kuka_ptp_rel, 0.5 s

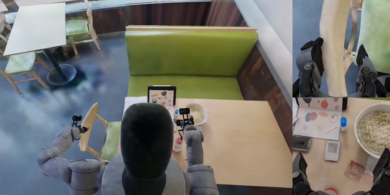R joints -89 -80 94 -126 -77 -4 63, 458 -249 211, 81 11 -58, 14 -99 0, 121. L joints 53 -30 -26 -57 7 -6 -18, 440 545 -7, 53 0 -85, 8 -100 4, 54. Camera -103 -23 1275, 57 4 -82, 5 -100 -1

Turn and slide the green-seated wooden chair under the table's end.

L: PTP_REL {A1 0.49, A2 3.26, A3 0.05, A4 -2.39, A5 -1.28, A6 -0.75, A7 -0.24}
L: GRIP(112.6)
